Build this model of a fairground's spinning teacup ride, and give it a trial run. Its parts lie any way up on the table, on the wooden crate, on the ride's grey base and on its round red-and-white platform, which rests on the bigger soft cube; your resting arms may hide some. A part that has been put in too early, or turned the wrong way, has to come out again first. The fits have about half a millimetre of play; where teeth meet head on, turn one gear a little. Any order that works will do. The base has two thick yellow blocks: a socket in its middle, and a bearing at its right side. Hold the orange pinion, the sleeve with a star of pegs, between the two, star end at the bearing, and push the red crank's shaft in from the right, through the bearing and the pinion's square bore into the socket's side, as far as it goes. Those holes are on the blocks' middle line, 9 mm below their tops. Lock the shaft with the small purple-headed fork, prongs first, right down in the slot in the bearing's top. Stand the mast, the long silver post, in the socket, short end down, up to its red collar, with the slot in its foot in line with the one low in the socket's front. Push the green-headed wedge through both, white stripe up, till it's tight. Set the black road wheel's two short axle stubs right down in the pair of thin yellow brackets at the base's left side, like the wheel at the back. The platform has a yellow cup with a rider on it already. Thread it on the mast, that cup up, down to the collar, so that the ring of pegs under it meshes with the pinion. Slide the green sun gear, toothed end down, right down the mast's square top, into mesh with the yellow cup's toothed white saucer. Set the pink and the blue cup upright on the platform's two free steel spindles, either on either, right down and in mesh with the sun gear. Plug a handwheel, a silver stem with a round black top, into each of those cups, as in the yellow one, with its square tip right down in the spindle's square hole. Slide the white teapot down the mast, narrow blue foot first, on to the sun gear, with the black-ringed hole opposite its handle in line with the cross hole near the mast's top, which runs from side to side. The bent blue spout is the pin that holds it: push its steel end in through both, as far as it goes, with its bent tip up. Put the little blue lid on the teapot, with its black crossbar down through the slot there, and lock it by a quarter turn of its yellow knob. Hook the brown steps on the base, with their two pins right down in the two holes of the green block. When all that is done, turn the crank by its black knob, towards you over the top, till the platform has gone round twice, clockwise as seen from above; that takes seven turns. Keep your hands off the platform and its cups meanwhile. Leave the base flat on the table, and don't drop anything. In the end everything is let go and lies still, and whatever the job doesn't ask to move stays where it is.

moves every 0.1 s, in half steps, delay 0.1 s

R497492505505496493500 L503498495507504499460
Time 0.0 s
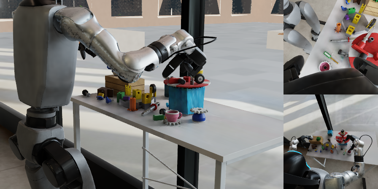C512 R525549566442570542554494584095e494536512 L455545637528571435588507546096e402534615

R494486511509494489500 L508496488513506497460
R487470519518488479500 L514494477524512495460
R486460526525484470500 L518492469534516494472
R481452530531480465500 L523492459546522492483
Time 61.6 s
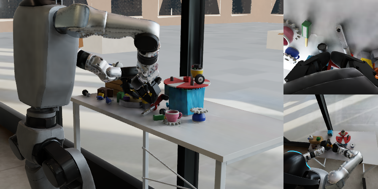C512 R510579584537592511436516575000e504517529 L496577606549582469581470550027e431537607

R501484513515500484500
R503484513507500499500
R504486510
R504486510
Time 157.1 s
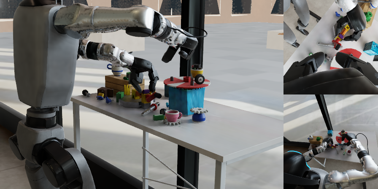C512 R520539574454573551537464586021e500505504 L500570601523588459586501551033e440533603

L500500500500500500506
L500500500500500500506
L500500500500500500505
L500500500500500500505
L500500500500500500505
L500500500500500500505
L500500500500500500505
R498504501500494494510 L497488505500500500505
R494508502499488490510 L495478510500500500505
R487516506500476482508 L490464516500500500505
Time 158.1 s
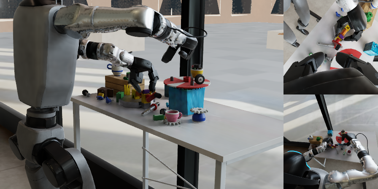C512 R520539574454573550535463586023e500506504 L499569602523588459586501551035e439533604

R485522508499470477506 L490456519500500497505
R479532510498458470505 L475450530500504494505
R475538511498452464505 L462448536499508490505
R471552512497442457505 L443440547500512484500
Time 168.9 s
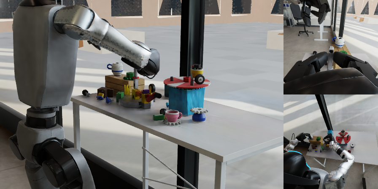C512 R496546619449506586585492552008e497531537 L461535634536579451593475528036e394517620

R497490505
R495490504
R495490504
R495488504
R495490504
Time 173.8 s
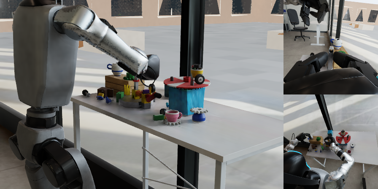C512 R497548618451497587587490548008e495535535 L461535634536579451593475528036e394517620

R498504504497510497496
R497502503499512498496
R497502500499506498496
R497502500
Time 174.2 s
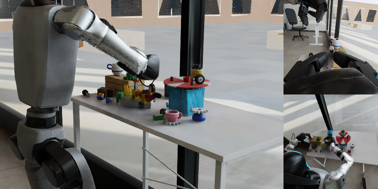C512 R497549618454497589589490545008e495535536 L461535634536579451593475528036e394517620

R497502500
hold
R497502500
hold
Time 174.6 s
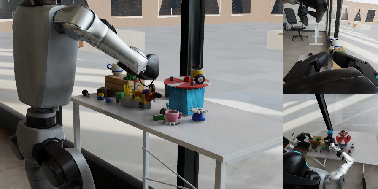C512 R497548618455498589589490545008e495535536 L461535634536579451593475528036e394517620

R499504498
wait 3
R499508498
R500512500500500503496
R502514499
R502516499
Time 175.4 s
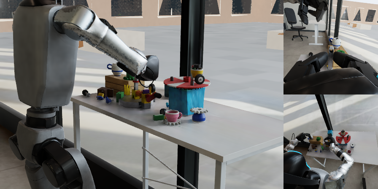C512 R497550618455497589589490545008e495536536 L461535634536579451593475528036e394517620

R502516499
R500514500
R500516500
R502518499
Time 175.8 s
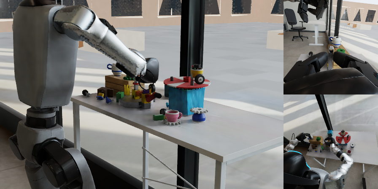C512 R497551618455497589589490545008e494536536 L461535634536579451593475528036e394517620

R503514500
R503516500
R502520499
R502522499
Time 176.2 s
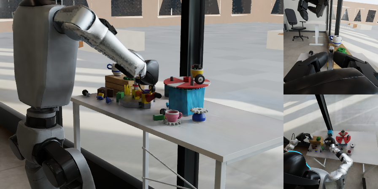C512 R497553618454497589589490545008e493537536 L461535634536579451593475528036e394517620

R502522499
R502520499
R503518497
R503518497
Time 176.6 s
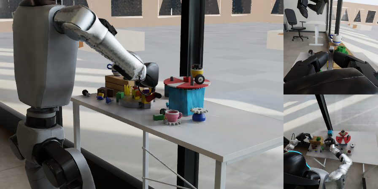C512 R497555618454496589589490545008e492538537 L461535634536579451593475528036e394517620

R502516499
R503512497
R502508496
R502508496
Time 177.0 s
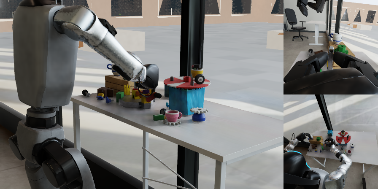C512 R497556619454496589589490545008e492539537 L461535634536579451593475528036e394517620

R502508496
R500508497
R503508497
R502506499
R502506499
R502506499
R502506499
R502506499
R500500500500500500496
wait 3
R500500500500500500514
R500500500500500500512
R500500500500500500508
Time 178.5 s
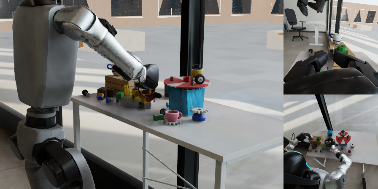C512 R497557618454496589589490545009e492539537 L461535634536579451593475528036e394517620

R500500500500500500505
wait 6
R500500500500500500513
R500500500500500500513
R500500500500500500511
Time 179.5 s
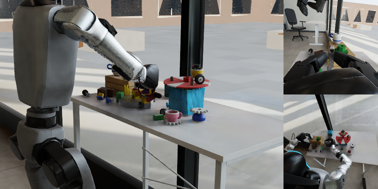C512 R497557618454496589589490545013e492539537 L461535634536579451593475528036e394517620

R500500500500500500508
R500500500500500500507
R500500500500500500506
R500500500500500500505
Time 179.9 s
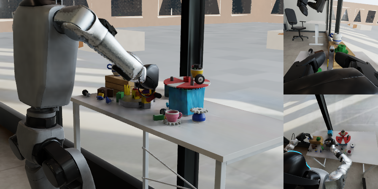C512 R497557618454496589589490545018e492539537 L461535634536579451593475528036e394517620

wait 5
R502488496
R503478492
R505470488
R503460492
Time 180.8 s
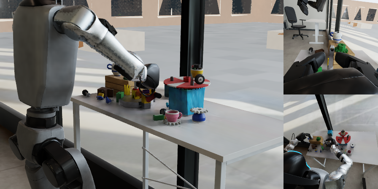C512 R498557616455500589589491545019e493538535 L461535634536579451593475528036e394517620

R502452487506498498500
R502448485505496490500
R504454478504494480517
R500460476503490476517
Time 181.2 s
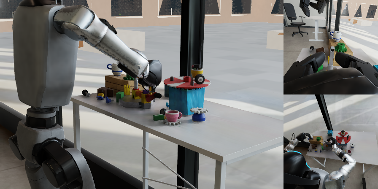C512 R499553613455503589588488545020e496535531 L461535634536579451593475528036e394517620

R498470473501488470514
R496476471498486467510
R495478470497486463508
R495480467495486461506
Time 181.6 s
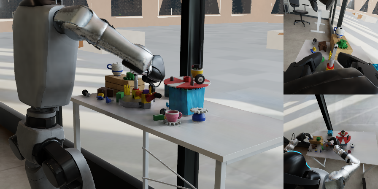C512 R500551605451517586582475552031e499531524 L461535634536579451593475528036e394517620

R494486466493486458505
R492490464492484457505
R493494461489484454505
R494498460486484451500
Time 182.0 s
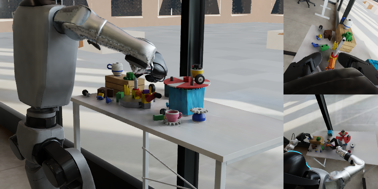C512 R500553597452537579570461560032e501526518 L461535634536579451593475528036e394517620

R496504459484484448500
R497508457482482446500
R500514455478482442500
R503518452477482438500
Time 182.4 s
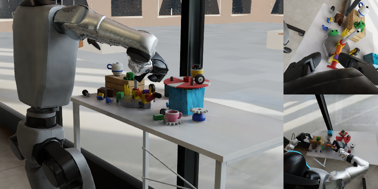C512 R501557588461562568550452572032e501521513 L461535634536579451593475528036e394517620

R508524451475482432500e496488477
R512526450474480427500e496494480
R516526454473480423500
R518528457473480423500
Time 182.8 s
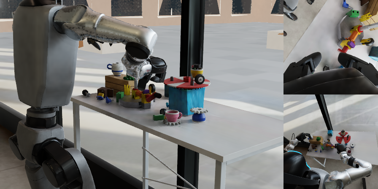C512 R503563579482582554526451583032e501519510 L461535634536579451593475528036e394517620

R517530464475478423500
R515530468477478425500
R507530475478476429500
R506530479480478432500
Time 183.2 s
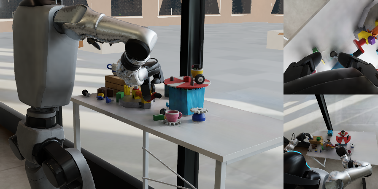C512 R505570572515591540495460592032e501520511 L461535634536579451593475528036e394517620

R501528483483478438500
R498528486484478442500
R498528486485480449500
R498526489485482455500
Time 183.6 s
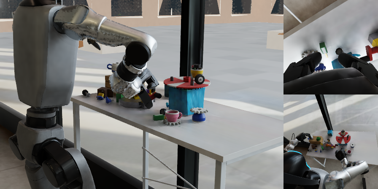C512 R506576569542584534473476593032e501525515 L461535634536579451593475528036e394517620

R502524487486486462500
R504524486487486467500e491522505
R507520486488490471500e490518495
R506518489489490475500
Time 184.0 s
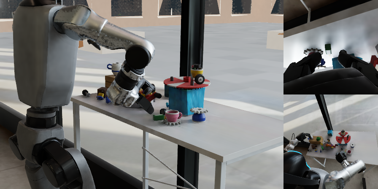C512 R506580566557576531462491592032e500529519 L461535634536579451593475528036e394517620

R504508499494494487500
R502504499495496494500
R497504500
R497504500
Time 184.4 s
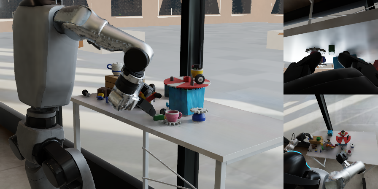C512 R507582565563572530460497591032e499531518 L461535634536579451593475528037e394517620

R497502503
R497502503
hold
hold
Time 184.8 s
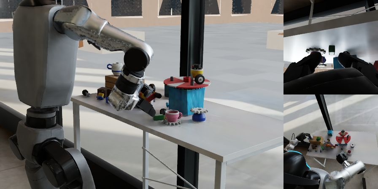C512 R507582565563572530459498591032e499531518 L461535634536579451593475528037e394517620

hold
hold
hold
R507506502
R514514507500498500500
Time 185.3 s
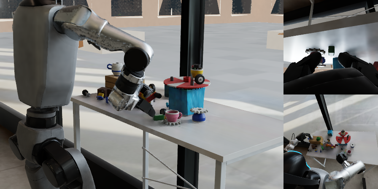C512 R507582565562572530458498591032e499531518 L461535634536579451593475528037e394517620

R515512505
R514512504
R513512502
R514514501501502502500
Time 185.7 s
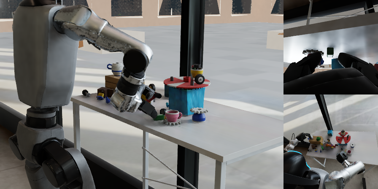C512 R509584566562572531457498590032e498532518 L461535634536579451593475528037e394517620

R511510501
R511508501
R511510501500500500500
R508508501
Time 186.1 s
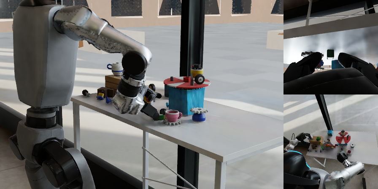C512 R510586567562572532456498590032e498533518 L461535634536579451593475528037e394517620

R507506499
R504504499501502502466
R507506499501504502466
R506504500501504502476
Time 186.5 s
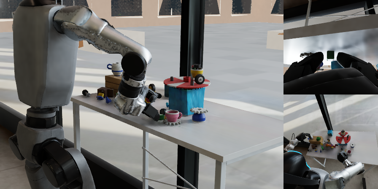C512 R511586567562572532455498589020e497533518 L461535634536579451593475528037e394517620

R504504499498504501490
R503504497498502501490
R502504496498502501490
R502504496
R502504496
R502502496
R502502496
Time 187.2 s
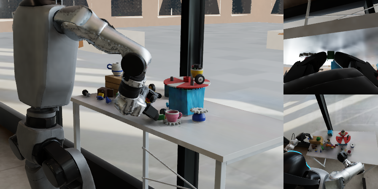C512 R512587568562571533455498589014e497533519 L461535634536579451593475528037e394517620

hold
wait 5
R497488500
R498474501
R483456514504494502490
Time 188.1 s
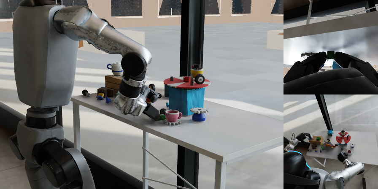C512 R512586566562573529458500591014e498532518 L461535634536579451593475528037e394517620

R468440533514488501490
R448432553518486505490
R435430565521484508490
R424434577521482511490
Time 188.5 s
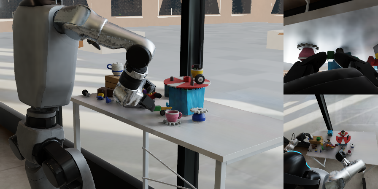C512 R507578571558574535454494589014e500528520 L461535634536579451593475528037e394517620

R419438581519482510490e503498540
R422448578514482507490e497504545
R428452579513484502490
R432464578510484499490
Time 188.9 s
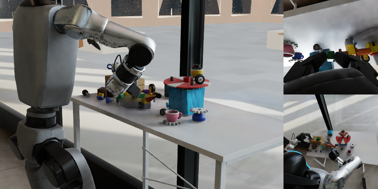C512 R494571583550575543448487584014e500528527 L461535634536579451593475528037e394517620

R440472571509488498490
R447486570506490492490
R448492575506492489490
R451506575504496486490
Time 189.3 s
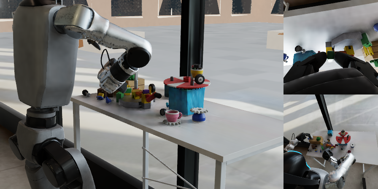C512 R483570594547575546442487581014e497530538 L461535634536579451593475528037e394517620

R457514572501500486490e451534551
R468524560501502489490e451536535
R478530551501502489490
R493524541503502492490
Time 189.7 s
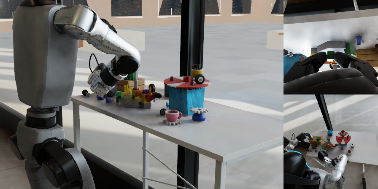C512 R475576604552574543441494580014e489536546 L461535634536579451593475528037e394517620

R506522532506500495490
R514514522506500498490
R509506519507500499490
R503498516506500500490
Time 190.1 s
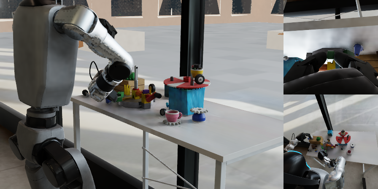C512 R476581607554572543442496581014e484540547 L461535634536579451593475528037e394517620

R499494511
R498492507
R498492507
R498492507
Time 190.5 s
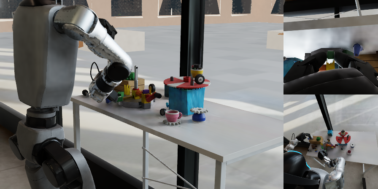C512 R476582608554572543442495581014e483541547 L461535634536579451593475528037e394517620

R498492507
R498492507
R500494506
R500494506
R498494504
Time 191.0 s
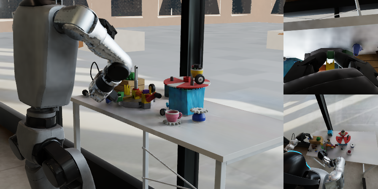C512 R476582608554572543442495581014e483541547 L461535634536579451593475528037e394517620

R500496503
R500496503
R500496503
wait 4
R503500500500498500490
R507500502496498501490
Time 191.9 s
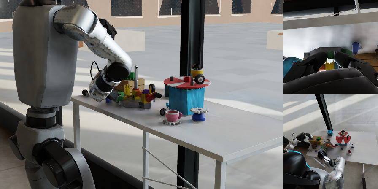C512 R476581609554572544441494581014e484540547 L461535634536579451593475528037e394517620

R508500503
R507504502
R506504500
R508502501
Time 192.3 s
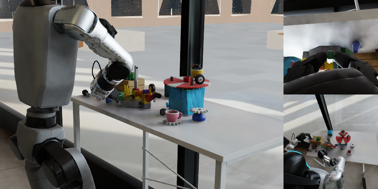C512 R477581610553573544441495580014e484540548 L461535634536579451593475528037e394517620

R508502501
R508502501
R513502502
R514502504
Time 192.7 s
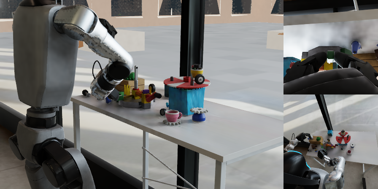C512 R476581610552573544440495580014e484540548 L461535634536579451593475528037e394517620

R500500500500500500491
R500500500
hold
hold
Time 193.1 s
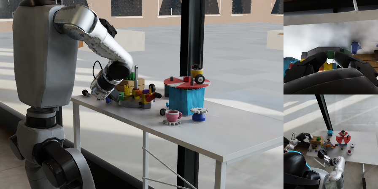C512 R476581610552574544440495580014e485539547 L461535634536579451593475528037e394517620

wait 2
R509498495492496507491
R512498492488492513491
R509500495488494513491
R506502500494500508491
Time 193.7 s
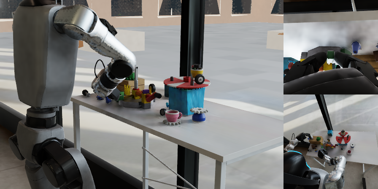C512 R477581609548576543437495577014e486538547 L461535634536579451593475528037e394517620

R504502499
R503502497
R502500496
R502496496
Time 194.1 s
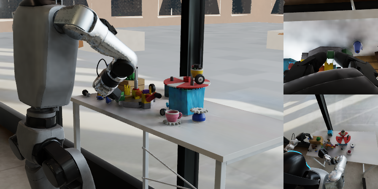C512 R478581609546578543437495577014e487537547 L461535634536579451593475528037e394517620

R502496499
R500496500
R500498503
R498500504
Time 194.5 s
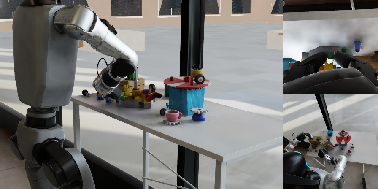C512 R478581609546578542437495578014e488537546 L461535634536579451593475528037e394517620

R500502506
R503506503
R503506500
R502506496
